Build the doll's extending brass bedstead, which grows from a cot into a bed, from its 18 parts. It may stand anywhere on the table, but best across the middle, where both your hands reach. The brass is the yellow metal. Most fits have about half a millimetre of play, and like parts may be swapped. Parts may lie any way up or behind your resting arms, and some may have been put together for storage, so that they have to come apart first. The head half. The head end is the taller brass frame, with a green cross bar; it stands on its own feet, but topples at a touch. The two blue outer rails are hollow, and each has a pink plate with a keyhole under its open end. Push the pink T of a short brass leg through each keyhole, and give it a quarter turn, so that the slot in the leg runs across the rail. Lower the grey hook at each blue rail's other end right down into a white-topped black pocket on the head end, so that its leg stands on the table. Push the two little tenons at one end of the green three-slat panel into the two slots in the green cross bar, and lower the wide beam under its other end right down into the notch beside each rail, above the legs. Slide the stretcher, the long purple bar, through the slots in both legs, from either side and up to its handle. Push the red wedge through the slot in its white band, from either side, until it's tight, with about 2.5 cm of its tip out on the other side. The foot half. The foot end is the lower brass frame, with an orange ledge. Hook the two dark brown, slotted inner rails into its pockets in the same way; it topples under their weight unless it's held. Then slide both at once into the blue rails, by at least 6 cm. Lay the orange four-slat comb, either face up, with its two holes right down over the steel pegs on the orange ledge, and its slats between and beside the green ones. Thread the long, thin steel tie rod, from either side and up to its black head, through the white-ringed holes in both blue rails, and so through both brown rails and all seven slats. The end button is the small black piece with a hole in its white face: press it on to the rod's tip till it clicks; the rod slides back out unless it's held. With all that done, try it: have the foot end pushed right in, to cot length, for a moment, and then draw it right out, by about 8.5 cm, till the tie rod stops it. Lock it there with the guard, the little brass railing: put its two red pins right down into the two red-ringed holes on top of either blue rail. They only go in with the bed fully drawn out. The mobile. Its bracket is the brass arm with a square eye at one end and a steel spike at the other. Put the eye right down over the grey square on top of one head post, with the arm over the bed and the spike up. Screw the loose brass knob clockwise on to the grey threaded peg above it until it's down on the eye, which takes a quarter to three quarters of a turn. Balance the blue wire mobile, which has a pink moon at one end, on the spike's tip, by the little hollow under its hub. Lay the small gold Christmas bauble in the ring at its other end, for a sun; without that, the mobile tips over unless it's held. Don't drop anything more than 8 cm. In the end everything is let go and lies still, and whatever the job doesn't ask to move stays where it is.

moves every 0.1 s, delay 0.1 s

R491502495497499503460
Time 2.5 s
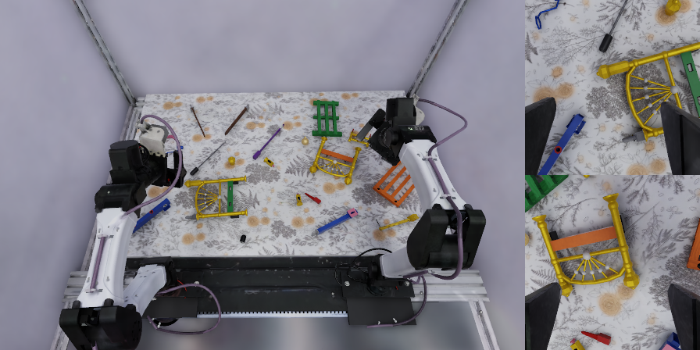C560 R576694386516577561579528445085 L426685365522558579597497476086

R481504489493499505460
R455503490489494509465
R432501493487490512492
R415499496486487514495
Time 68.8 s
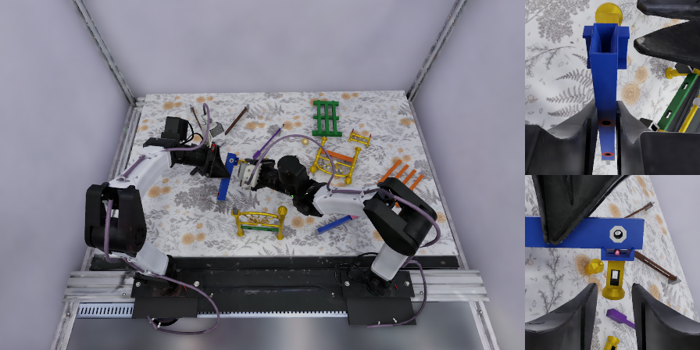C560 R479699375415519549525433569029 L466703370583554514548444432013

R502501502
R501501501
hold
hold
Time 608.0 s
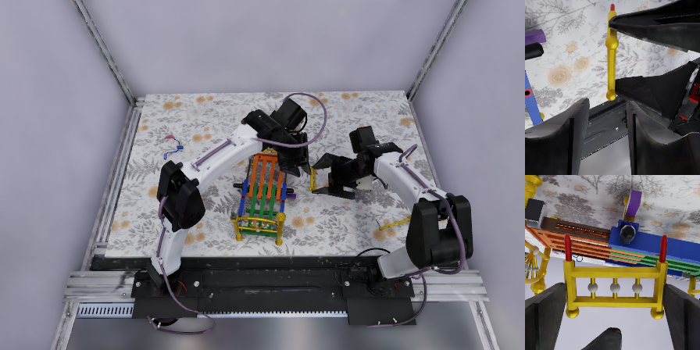C560 R531706365451586516497517401076 L523693365553584512585448490031

R500496503 L499501497
R500496503 L499501498
R500496503 L499501498
R500496503 L499501498
R500497503 L499501498
R501498502 L499501498
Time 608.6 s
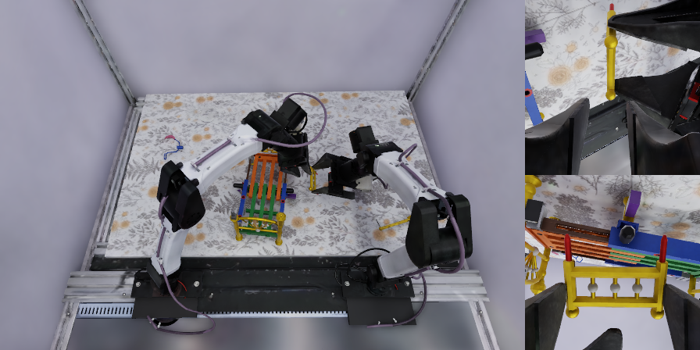C560 R531706366451586517497518402076 L523693365553584512585448490031

L498501498
L498501499
L498500499
hold
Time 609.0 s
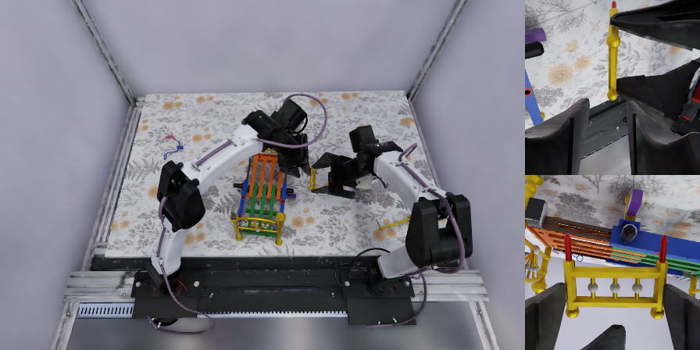C560 R531706366451585517497518402076 L523694364552584512585449490031

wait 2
L503500501
L506502502500500499500
L512509503500501498500
L517514503
L520518504499501498500
L519522504
L517523505
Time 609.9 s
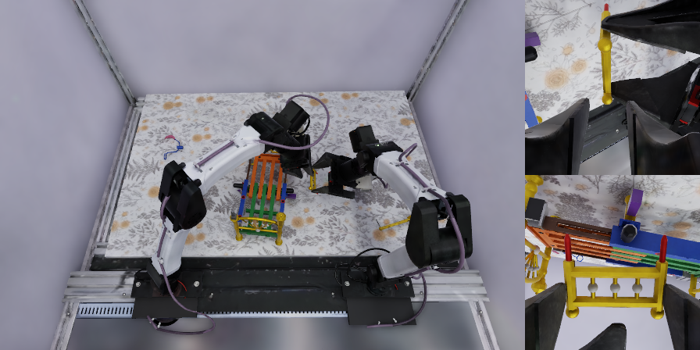C560 R531706366451585517497518402076 L526696364553584511585448488031

L514519506
L513515505
L512513504499500499500
L511516502
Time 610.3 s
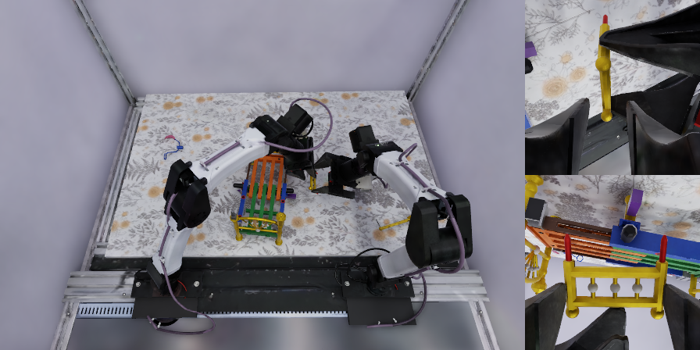C560 R531706366451586517497518402076 L528699365554584512584448487031

L510519501497500501500
L510518502
L508515502
L508511503
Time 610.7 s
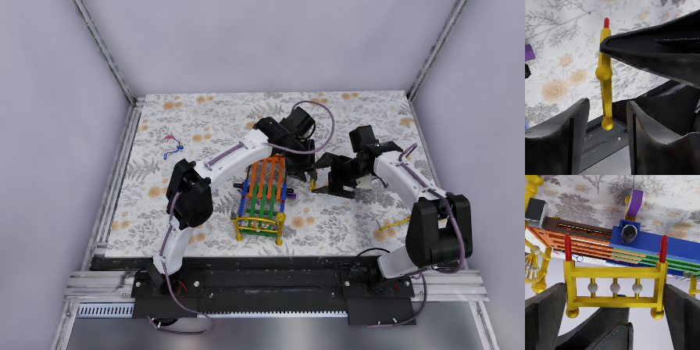C560 R531706366451586517497518402076 L529702365552585510585449488031

L507508503
L507508502
L507508502
L507508502
L506508502
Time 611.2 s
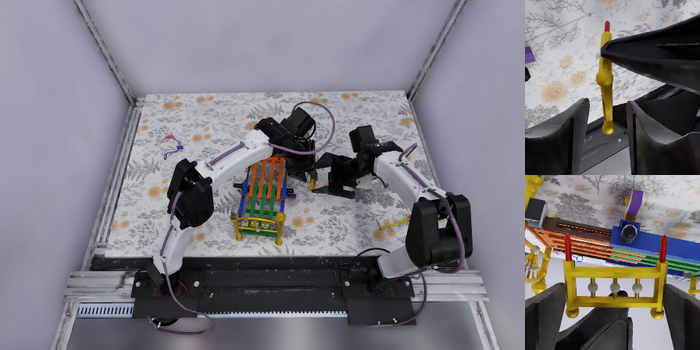C560 R531706366451586517497518402076 L530703365553584510585449488031

L504506501
L503501500
L502497500
L501495500
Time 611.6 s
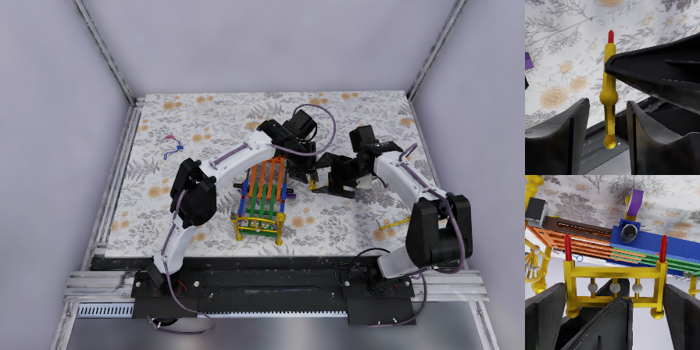C560 R531706366451586517497518402076 L530705365552585509585449489031

L501496500
L500496500
L500496500
L500496500
L500496500
L500496500
L500497500
L500497500500500500468
L500496501501500500468
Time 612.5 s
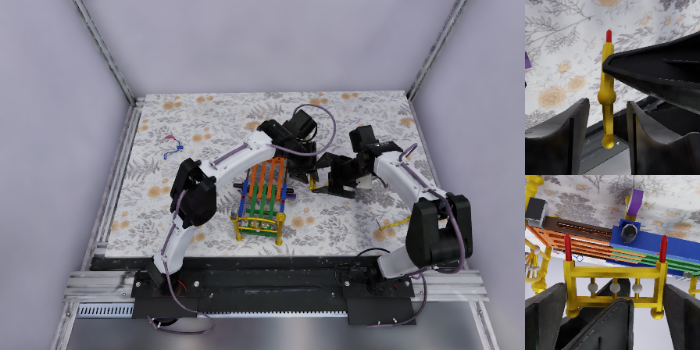C560 R531706366451586517497518402076 L531705365553585509585448489015

L500497501500500500479
L499498501500500500493
L499498501500500500493
L500498501500500500493
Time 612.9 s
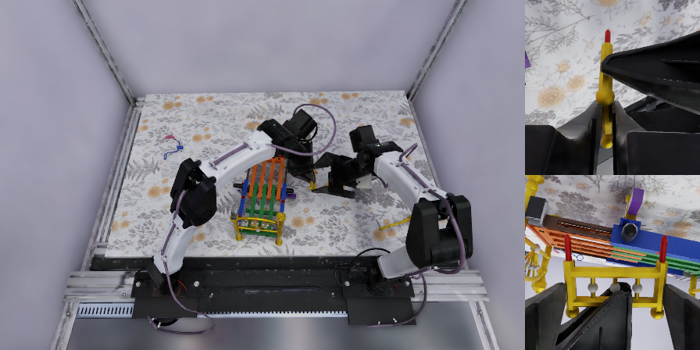C560 R531705366451585518497518402076 L531705365552585509585449489008

L500499501
L500499500
R501502500
R501502500
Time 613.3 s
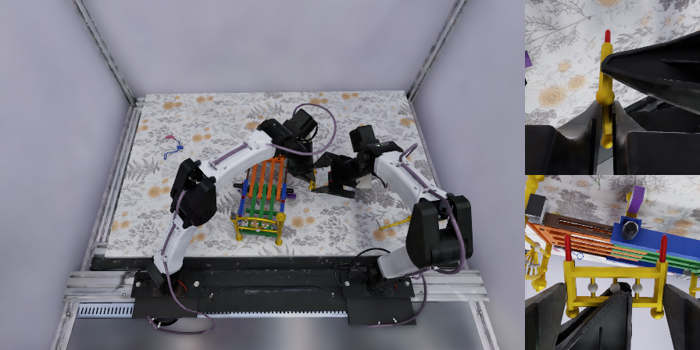C560 R531705366450585518497519402076 L530704365552585509585449489008

R501502500
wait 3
R500501499499500500514
R500501499499500500510
R500501499499500500509
hold
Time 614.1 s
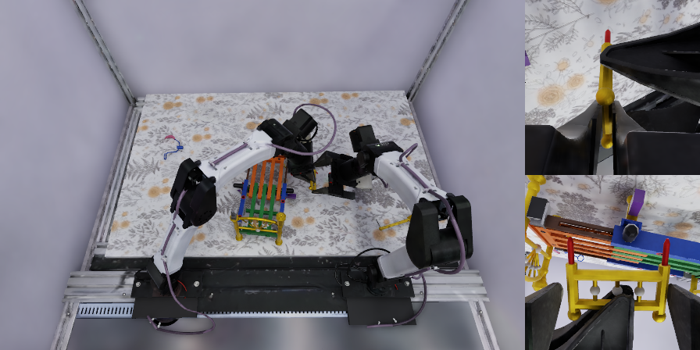C560 R531705366452586518497519402084 L531704365553585508585448489008

L499501502
L499501503
L499501502
L499501502
hold
L499501501
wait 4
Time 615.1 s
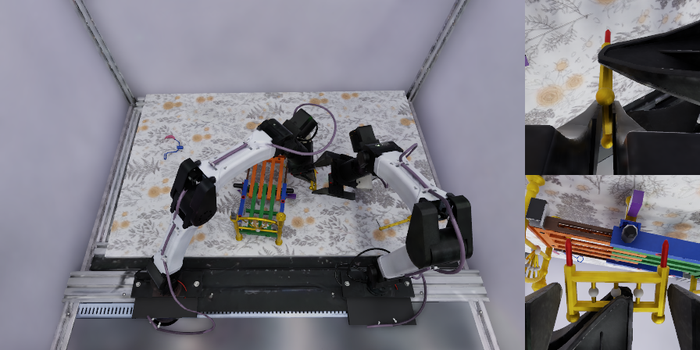C560 R531706366452586517497518402084 L531704365553584509585448489008

hold
hold
R502498496499499500500
R504497492498499500500
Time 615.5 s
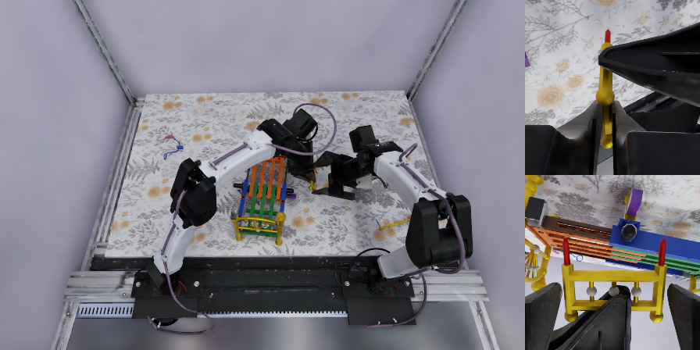C560 R531706365451586517497518402084 L531704365553585509585448489008

R509489490497499499500
R514480489
R524468496502503494500 L494500498499500502493
R532460502508506489500 L489499495498500504493
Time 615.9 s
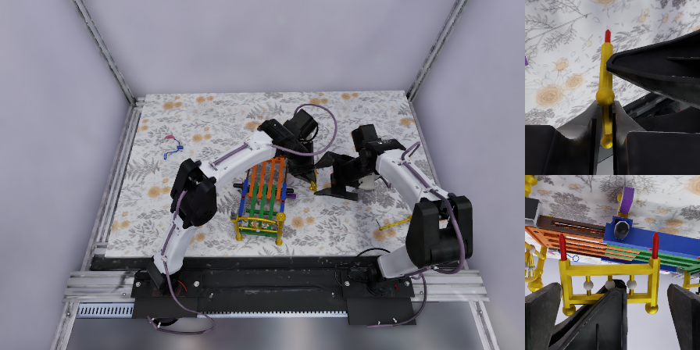C560 R535701364452587515497515401084 L531704365553585509585448489008

R545452509518511480500 L474488494498500506493
R556450512525515472500 L460477491497501509493
R568460507526519465460 L443470490498500512493
R575470504525521461460 L432462490500500513493
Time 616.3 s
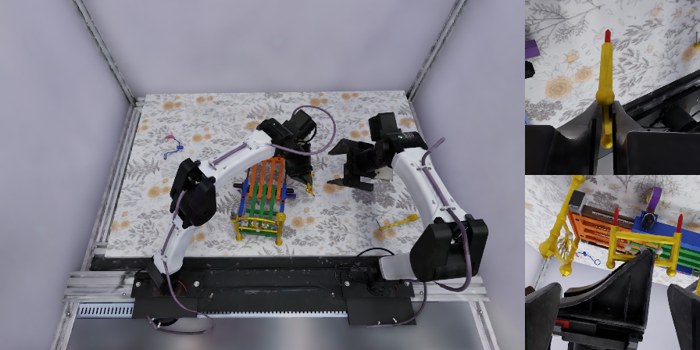C560 R545687367469588536492536407074 L525704363546588505588454491008

R579489496519521457460 L425467487501500516493
R582502491515522454485 L422479482500501519493
R580522483506519452490 L420500476496502523493
R578535477500517451500 L418517471493503527493
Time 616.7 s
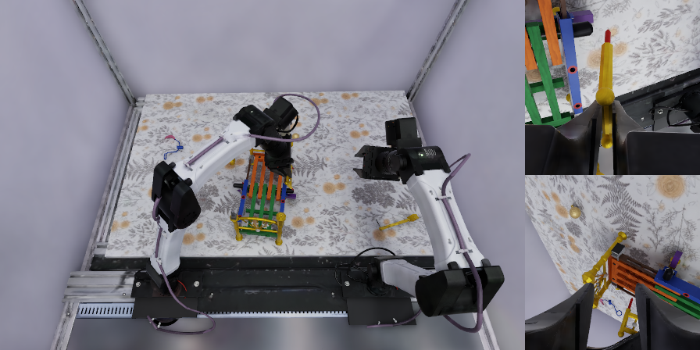C560 R566687363514584552495553416032 L505694361534593509594466491008

R570544474493512451500 L419525470491504528493
R563549471488507451500 L420525469491504528493
R554552468484501454500 L430521471492504523493
R549552466481498455500 L439518473493503519493
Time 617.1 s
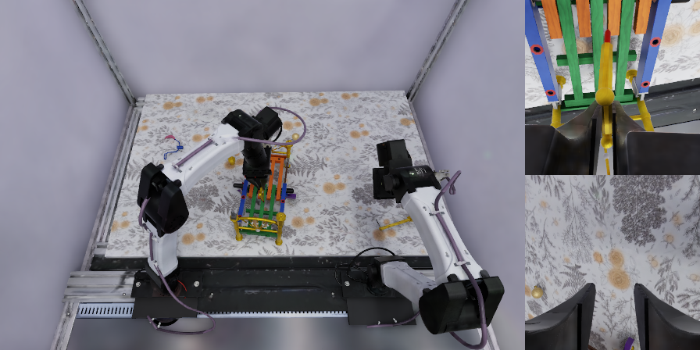C560 R580705353547580538512537408032 L486702355513599502599488491008

R542552464480494459500 L455514478494503514493
R537552465479492463500 L468513483495502510493
R531545468481493470500 L479508487496502507493
R526537472484494477500 L483505489497501505493
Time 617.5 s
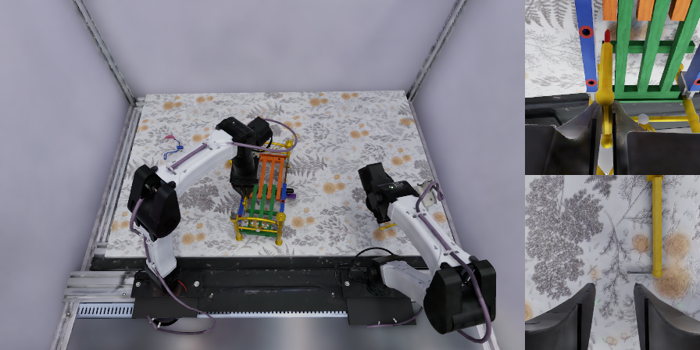C560 R586721341563573526527511404032 L479706351505600499599494490008

R519518485493496483500 L486501492498501504493
R515506494499498487500 L487499492498501504493
R513498499501499489500 L488499492498501503493
R512497500502500490500 L488499492498501503493
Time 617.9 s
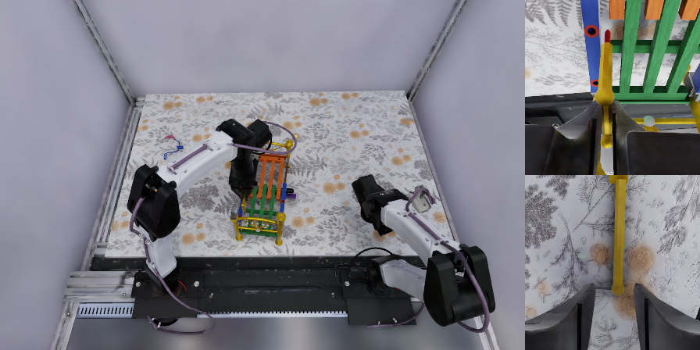C560 R588726338567570523531502405032 L479707351505600499599495489008

R512498498501500491500 L489499493498501503493
R512498498501500491500 L492499495498500503493
R511498498501500492500 L494500496498500502493
R509498498501500493500 L495501496498500502493
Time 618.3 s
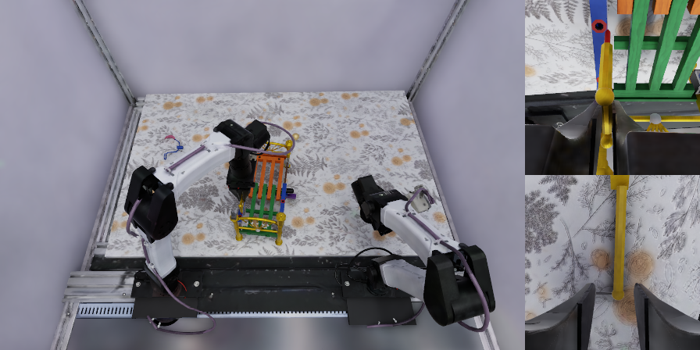C560 R590727337570568524531501405032 L477706350503600498599496489008

R506497500501500495500 L497501497
R504497500501500497500 L499500498
R502498500
hold
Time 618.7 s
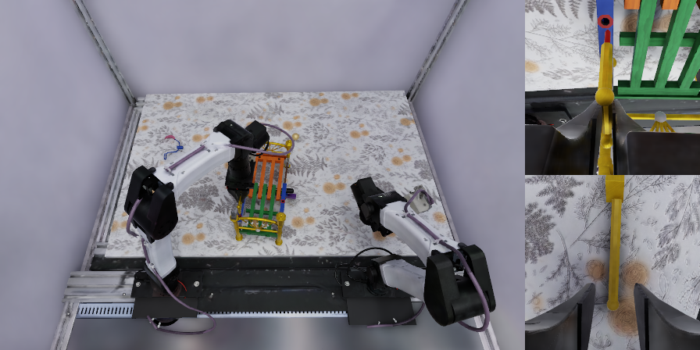C560 R591726338573564524531501405032 L476706349502600497599498489008

hold
hold
hold
hold
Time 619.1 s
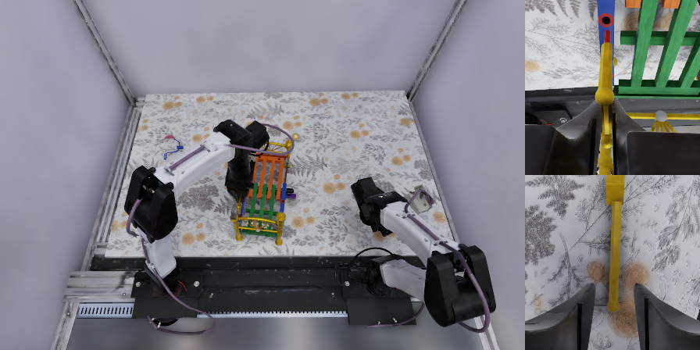C560 R591726338573564525531501405032 L476706350502600497599498489008

hold
L501501501499500500493
L501502500
L500503501498500500493
L499505502
L499505502497500500493
L499505501
L500505500
L501505500
L501505500
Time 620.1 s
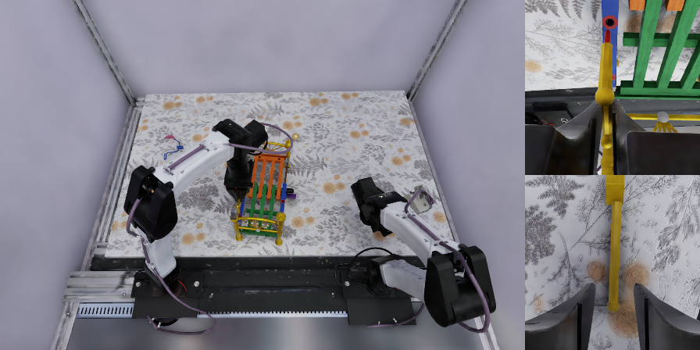C560 R591726338573564525531501405032 L475706350502600497599498489008

L501505500
L501505500
L501504500
L502503500
hold
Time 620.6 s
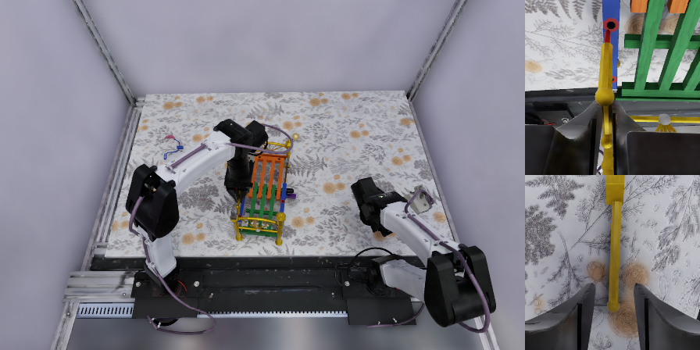C560 R591726338573564525531501405032 L475708350501600495599498489008

hold
hold
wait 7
L502500500
L502501499
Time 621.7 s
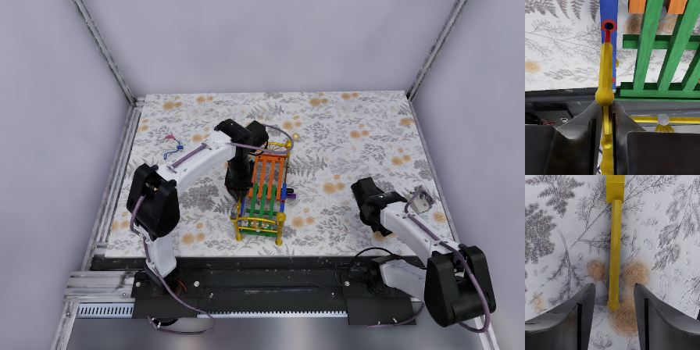C560 R591726338573564525531501405032 L476708350502600495599498489008

L501502499
L501502499
L501502499
L501502499
L501502499
L501502499
L501502499
L501502500
L500502500
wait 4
L499502499
L499502499
L499501499
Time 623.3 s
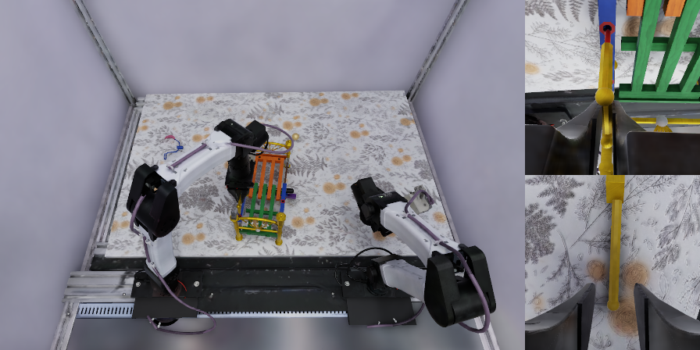C560 R591726338573564525531501405032 L476708350502600495599498489008

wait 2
L500501499
hold
L500503499
L500505500
L500506500
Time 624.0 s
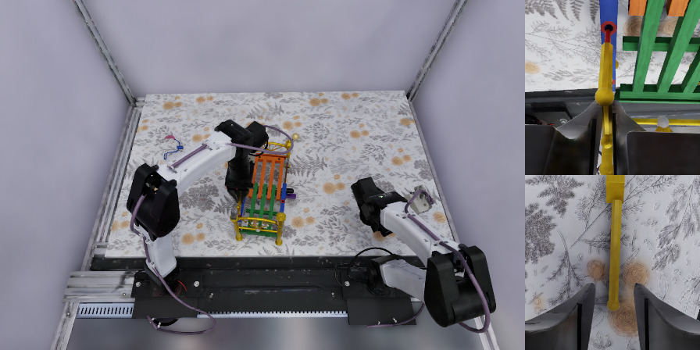C560 R591726338573564525531501405032 L475709350501600494599498489008

L501507501
L501506501
L501505501
L501503500
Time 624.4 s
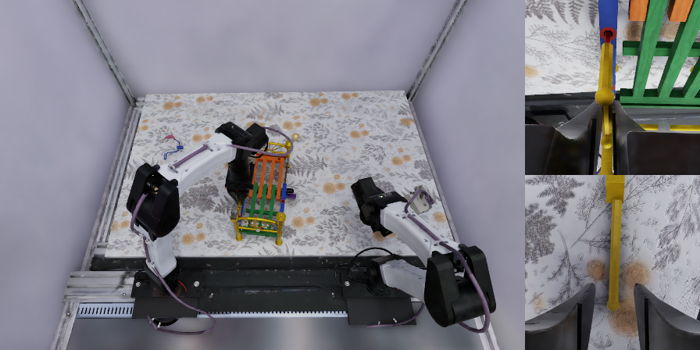C560 R591726338573564525531501405032 L475711350502600494599498489008

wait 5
L501501500
L501502500
L500504500
L500507500
L500508500
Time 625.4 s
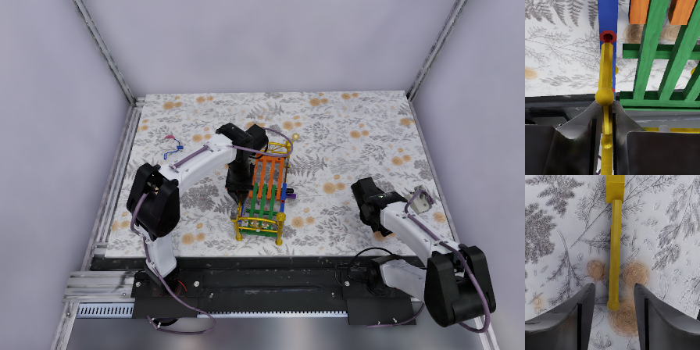C560 R591726338573564525531501405032 L475712350502600494599498489008

L501509501
L501506500
L501505501
L501504500
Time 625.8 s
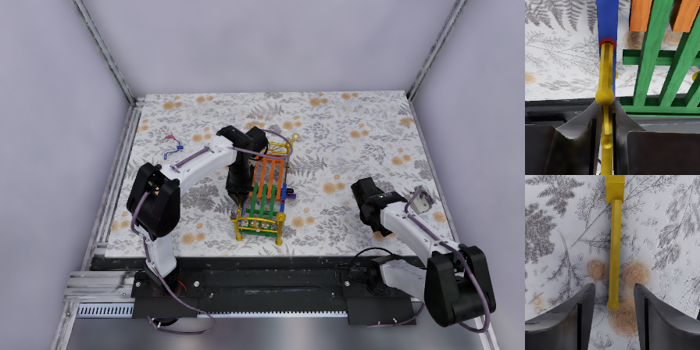C560 R591726338573564525531501405032 L475713350502600495599498489008

L500503500
L500502500
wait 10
L500501500500500501519
L500500500500500501519
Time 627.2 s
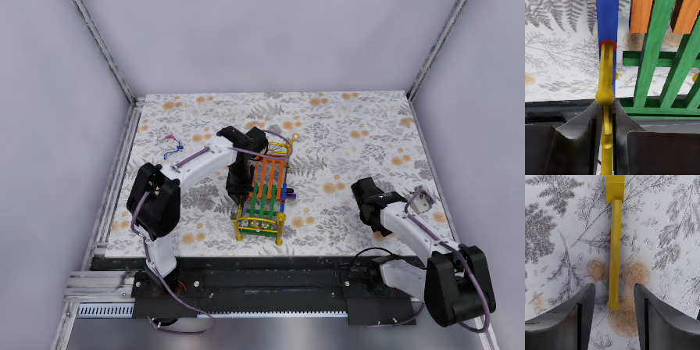C560 R591726338573564525531501405032 L476714350501600494599498489016

L500500500500500500517
L500496500
L498490498500500500500
L496487495499500501500
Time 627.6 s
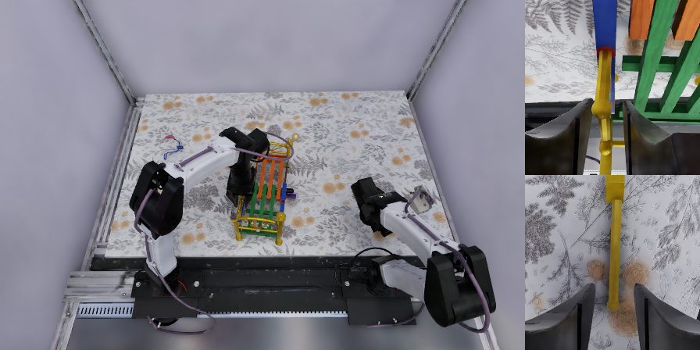C560 R591726338573564525531501405032 L476716350501600493599499489025

L495477495
L496468495
L500461500502500499500
L504459505504500497500
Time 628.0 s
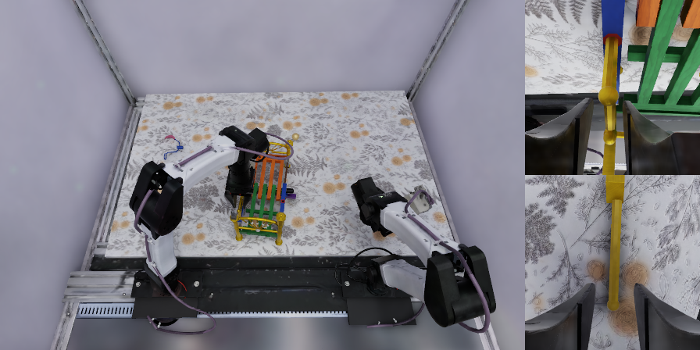C560 R591726338573564525531501405032 L475712349499600491599500489025

L503468503503500497500
L501476501502500498500
L499483499
L499485499
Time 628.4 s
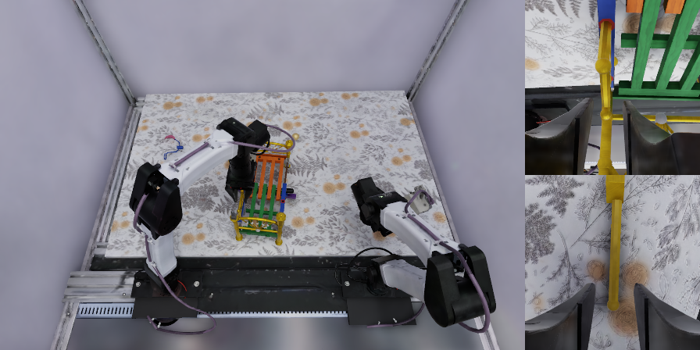C560 R591726338573564525531501405032 L476707350500600492599499489025

L500485501
L500486501502500498500
L501488501502500498500
L500491500
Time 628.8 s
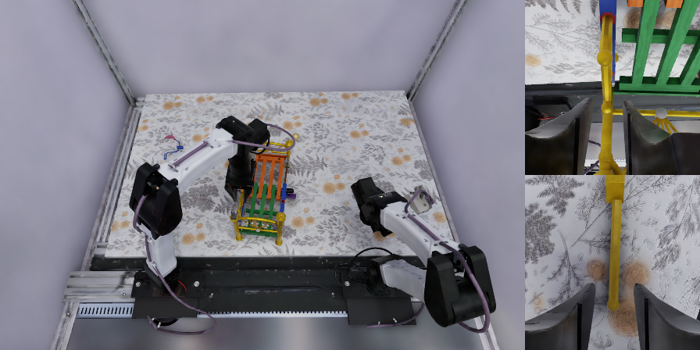C560 R591726338573564525531501405032 L476705350501600493599499489025

L499494500
L499495500
L500496500
L500498500
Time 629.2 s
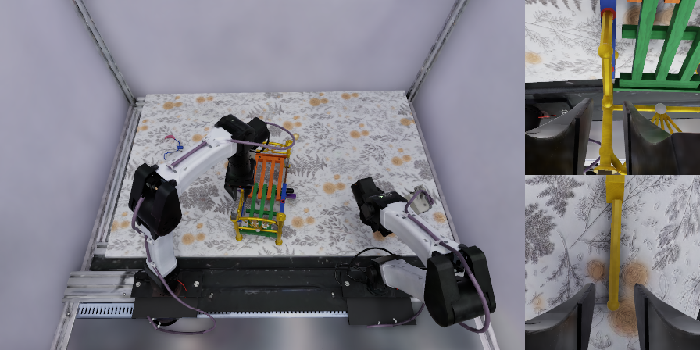C560 R591726338573564525531501405032 L476704350501600494599498489025

hold
hold
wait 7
R501501508501499501500
R502503516503497501500
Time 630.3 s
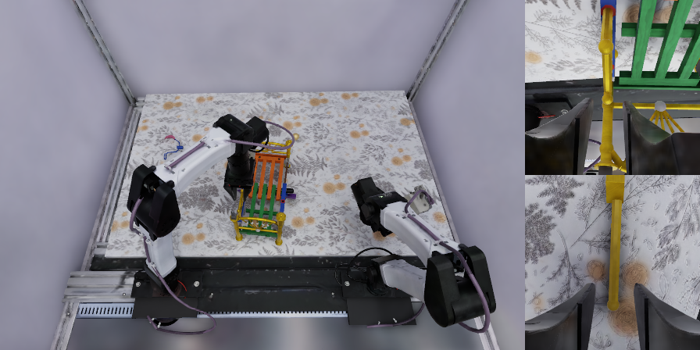C560 R591726338572564525532501405032 L476703350501600494599498489025

R509509517502498501500
R515514516
R516516513500500501500
R513515512
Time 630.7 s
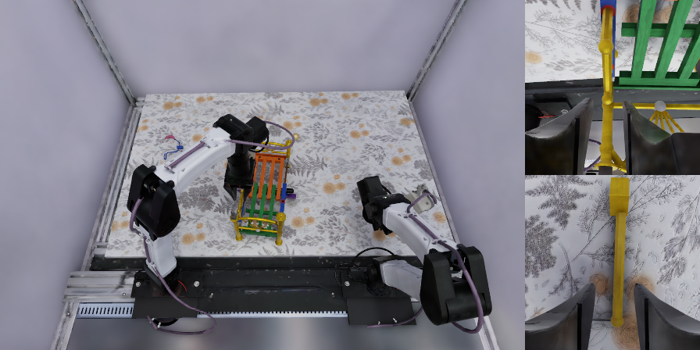C560 R596729339573564523530500405032 L476703350502600494599498489025

R509512513501498501500
R507510512
R506508511
R505507508502499501500
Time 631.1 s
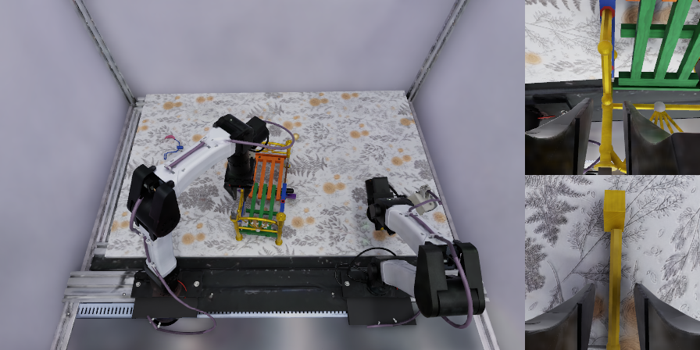C560 R599732340573564522530499405032 L476703350502600495599498489025

R505507505501500501500
R504508503
R504508502500501501500
R502506503
